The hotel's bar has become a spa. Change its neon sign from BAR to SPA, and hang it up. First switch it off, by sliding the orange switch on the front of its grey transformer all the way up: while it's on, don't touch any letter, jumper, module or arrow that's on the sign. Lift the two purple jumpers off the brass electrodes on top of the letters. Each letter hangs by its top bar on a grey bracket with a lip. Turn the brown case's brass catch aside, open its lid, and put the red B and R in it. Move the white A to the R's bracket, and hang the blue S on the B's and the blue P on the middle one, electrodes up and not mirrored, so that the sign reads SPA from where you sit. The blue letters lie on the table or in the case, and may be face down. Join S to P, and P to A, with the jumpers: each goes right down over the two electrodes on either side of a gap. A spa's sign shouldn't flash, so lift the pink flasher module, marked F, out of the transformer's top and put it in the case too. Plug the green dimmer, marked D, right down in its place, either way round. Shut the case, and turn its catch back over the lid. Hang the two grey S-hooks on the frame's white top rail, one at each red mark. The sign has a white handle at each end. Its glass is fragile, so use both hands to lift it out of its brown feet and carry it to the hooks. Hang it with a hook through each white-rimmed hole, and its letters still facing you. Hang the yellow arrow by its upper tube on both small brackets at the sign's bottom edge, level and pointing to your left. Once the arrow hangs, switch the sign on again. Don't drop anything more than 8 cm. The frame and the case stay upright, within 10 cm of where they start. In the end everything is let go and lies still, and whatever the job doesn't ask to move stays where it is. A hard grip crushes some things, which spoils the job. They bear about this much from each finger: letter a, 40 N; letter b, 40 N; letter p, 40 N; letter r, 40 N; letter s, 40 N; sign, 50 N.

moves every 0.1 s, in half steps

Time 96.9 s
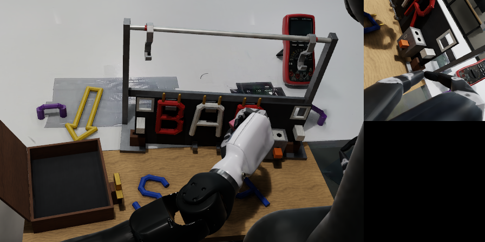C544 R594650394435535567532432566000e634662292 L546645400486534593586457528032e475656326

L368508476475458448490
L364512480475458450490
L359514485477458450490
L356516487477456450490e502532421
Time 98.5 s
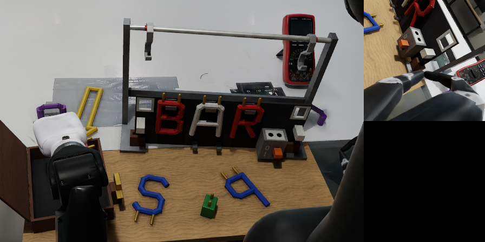C544 R594650394435535567532432566000e634662292 L469661395502592538456466583032e485667308

L500496502e515500506
L502496500
hold
hold
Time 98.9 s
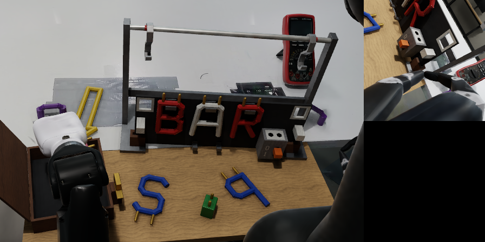C544 R594650394435535567532432566000e634662292 L469661396502592538455467583032e486667309

hold
hold
hold
L500518500
L500536500502502502490
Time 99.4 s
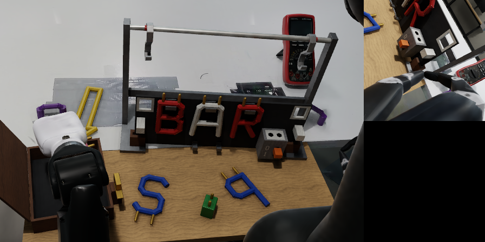C544 R594650394435535567532432566000e634662292 L469662396502592539455465582032e487667309

L500538498
L501538494e529510482
L502530498500502502490e532508487
L502528498
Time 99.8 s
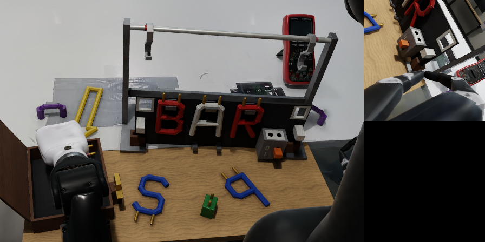C544 R594650394435535567532432566000e634662292 L469667396501592539457465583032e491668306

L499526496
L497522495
L498516498
L500514498
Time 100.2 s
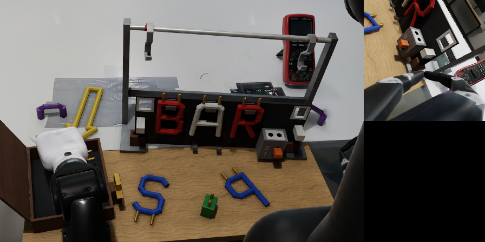C544 R594650394435535567532432566000e634662292 L469671396501592539457465583032e492669304

L500516498
L500518498
L498514498e515502494
L500508498e512502498
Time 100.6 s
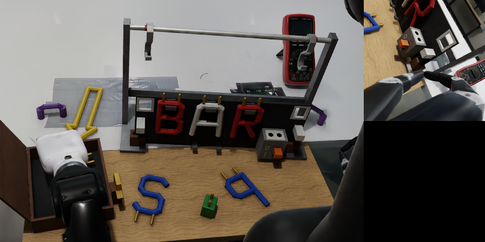C544 R594650394435535567532432566000e634662292 L469673396501592539457465583032e493669303

hold
hold
hold
L498502498502500500519
L498502498500500500519
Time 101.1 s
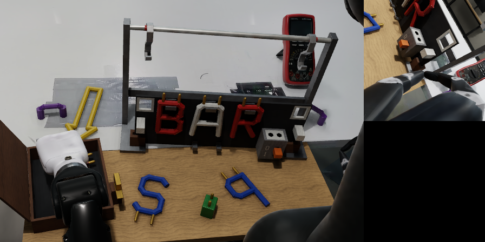C544 R594650394435535567532432566000e634662292 L469673396501592539457465583035e493669303

L498502498500500500515
L500500500500500500505
hold
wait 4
L500488498
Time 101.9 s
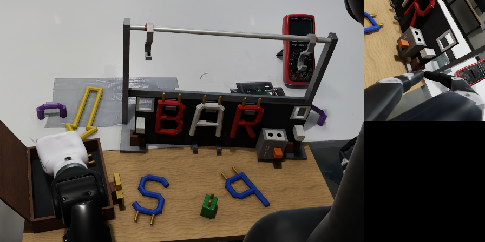C544 R594650394435535567532432566000e634662292 L469673396501592539457465583040e493669303

L499476496
L498454490
L498438488
L515428492511514520500
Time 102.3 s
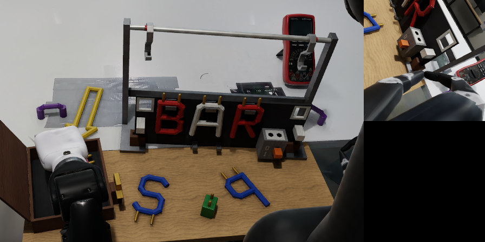C544 R594650394435535567532432566000e634662292 L470666393500592539458465584040e493669304

L537430497517526535500
L573440497518536545500
L591446497519540549500
L617456499519544549500
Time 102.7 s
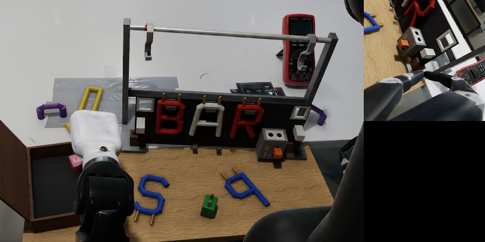C544 R594650394435535567532432566000e634662292 L485654393484584552493446584040e491670302

L625466500519542547500
L635480504518542545500
L640488509516542543500e482496511
L644496511516542543500e476492525
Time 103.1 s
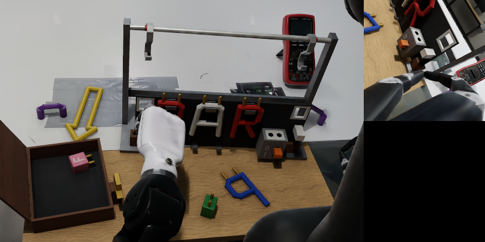C544 R594650394435535567532432566000e634662292 L511650394476570567534441573040e492670301

L635500516517540547500
L635508520517540547500
L634514524517542547500
L627520531519544549500e479468576
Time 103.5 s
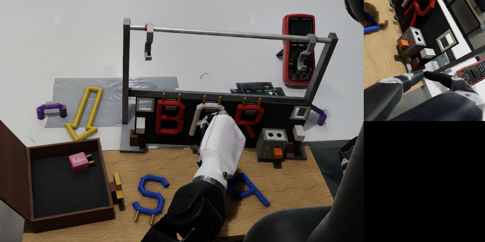C544 R594650394435535567532432566000e634662292 L537652398477553582569450552040e490667308

L616524535519542549500e475460587
L581524538520536545500
L559522539516532539500
L534518531512522530500
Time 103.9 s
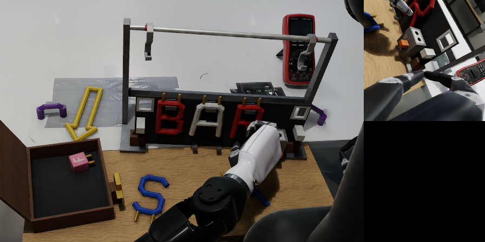C544 R594650394435535567532432566000e634662292 L554657404485538591591468528040e487661321

L519512525509514522500
L506506513504508511500e484478528
L499502508501502504500e483484520
L493496505
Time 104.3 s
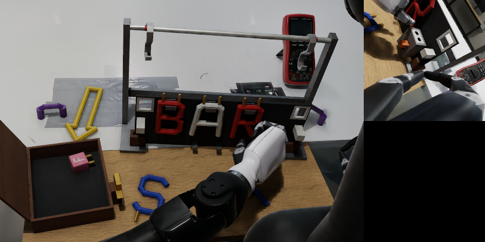C544 R594650394435535567532432566000e634662292 L556659405489535593594473521040e485658326

L493498505
L493500503
L493498503
L495498503
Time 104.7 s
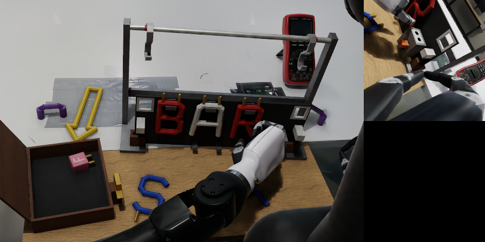C544 R594650394435535567532432566000e634662292 L556659406488534593594474522040e485658326

hold
hold
hold
hold
L500502512502500500477
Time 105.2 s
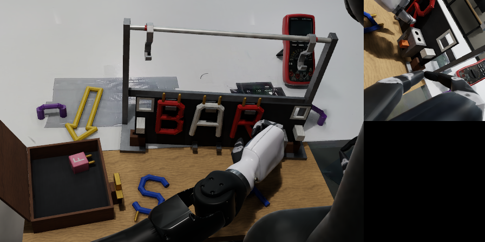C544 R594650394435535567532432566000e634662292 L556658406488534593594474522040e485657327

L501504520502498500477
L503504523500498500488
L508500517
L510496512
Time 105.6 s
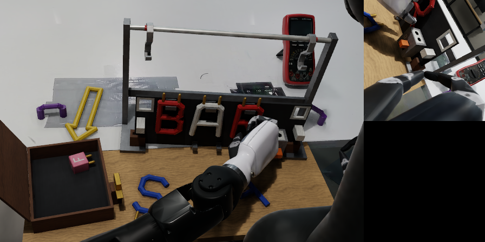C544 R594650394435535567532432566000e634662292 L554660411485534593594475525021e485656328

L511498510
L510498512
L508500513
L506500511
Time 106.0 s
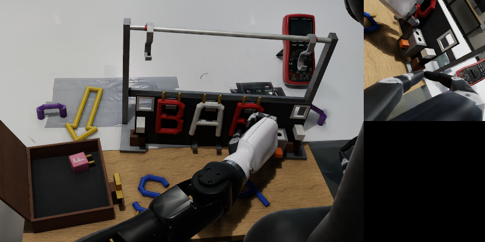C544 R594650394435535567532432566000e634662292 L553660413485534593594475524021e486655329

L507500505
L510496499
L510496498
L510496498
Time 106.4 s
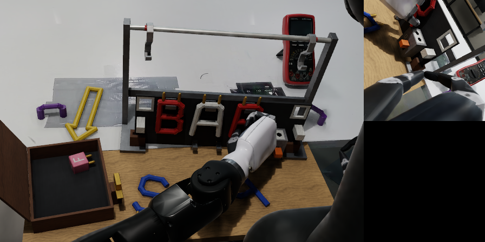C544 R594650394435535567532432566000e634662292 L553660414485534593594475524021e486655330

L510496498
L509498497
L504498499
hold
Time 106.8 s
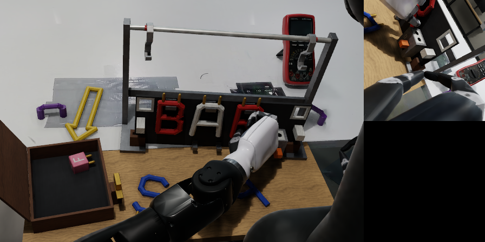C544 R594650394435535567532432566000e634662292 L554660413486534593594474524021e486655330

hold
L502500500500498500479
L502500500500498500479
L500500500500500500492
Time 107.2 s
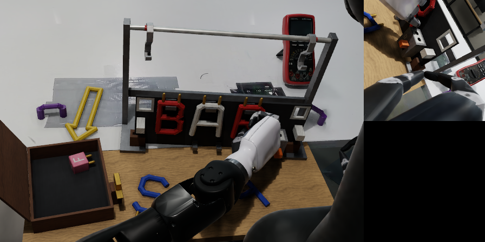C544 R594650394435535567532432566000e634662292 L555660413486534593593473523011e487655330

L498502500500500502492
L496502501500498502492
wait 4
L498488500
L498474500
L500478474
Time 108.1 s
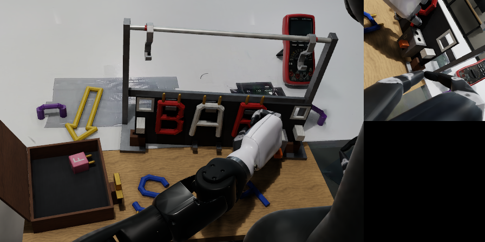C544 R594650394435535567532432566000e634662292 L555657413486534593594474524011e487655330

L497490449
L481496440485492490492
L462494446470482481492
L432474452461474474492e471500492
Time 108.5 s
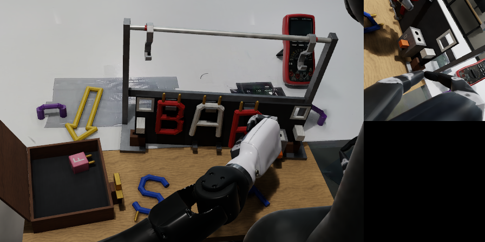C544 R594650394435535567532432566000e634662292 L551655402482549585589470536011e485658326

L417468447456470469492e462492500
L392464452456468471492
L383464454456468467492
L372472461458468468492
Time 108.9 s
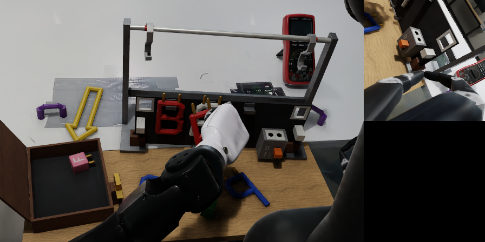C544 R594650394435535567532432566000e634662292 L531650392481578559572470563011e476656325

L366482464458466469492e409462503
L359492467456464471492e374440503
L356494473455466475492
L356506475455466475492
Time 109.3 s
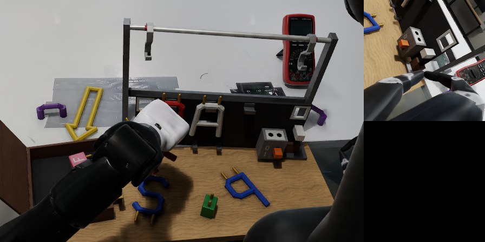C544 R594650394435535567532432566000e634662292 L507650384493597525551482584011e456646324

L352518478453462475492
L365532480452462473492
L378544478452462471492e424460440
L404550482457468475492e439462450
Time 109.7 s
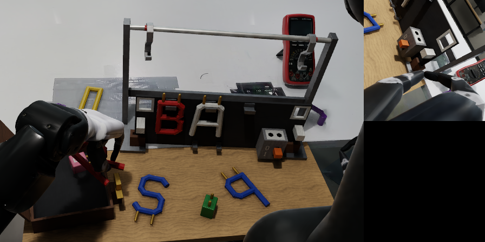C544 R594650394435535567532432566000e634662292 L485656379511599492530505595011e440638315

L417552486462470482492
L451544489472480484492
L469536491480484487492e480482483
L484518496491492495492e481480489
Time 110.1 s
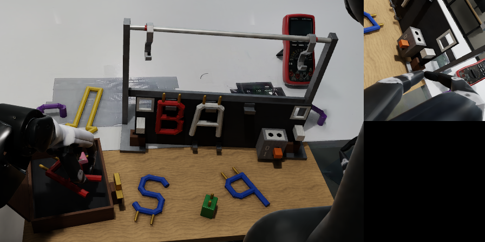C544 R594650394435535567532432566000e634662292 L477664377523594476519520596011e435635311

L484508498
L493498503
L496498501
L496498501
L496498501
